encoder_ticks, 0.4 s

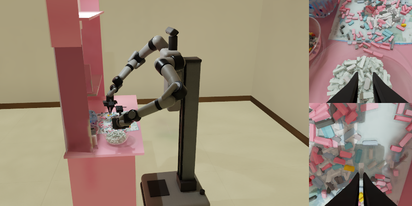R joints -45 45 -71 -97 -10 34 -50, 468 -152 64, 6 9 -99, 99 11 7, 5. L joints 2 74 -22 -113 21 -10 -48, 416 180 103, 17 -78 -60, -99 -15 -7, 20. Torso joints 659. Base. Camera 439 1813 850, -15 -93 -34, -99 16 0
1531,2557,1236,940,1936,2440,1484,5,2074,2892,1794,763,2286,1936,1506,20,659,0,0,2048

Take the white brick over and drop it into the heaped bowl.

1552,2596,1282,897,2010,2379,1517,0,2056,2824,1784,759,2283,1951,1470,21,659,0,0,2048
